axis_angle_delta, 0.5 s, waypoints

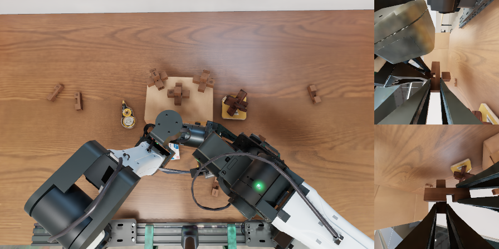R 231 -161 192, 52 -41 -75, 61 79 -1, 17. L 230 -119 168, -19 -98 -1, -1 1 -100, 17. Camera 145 4 705, 25 1 -97, 0 -100 -1

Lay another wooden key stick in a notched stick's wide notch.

right position: 0.1 0.3 0.4; rotation: 0.75 -0.65 0.11 0.7; gripper: 0.0
left position: 0.1 0.0 0.1; rotation: -0.10 0.32 0.94 0.5; gripper: 0.0
